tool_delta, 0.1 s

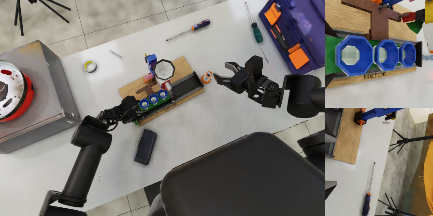R 236 701 288, -57 53 62, 74 0 68, 59. L -91 847 163, 63 69 34, 48 -1 -88, 38. Camera 893, 0 98 19, 100 0 0

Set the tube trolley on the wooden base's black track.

R500500500500500500501 L498499505501500500462
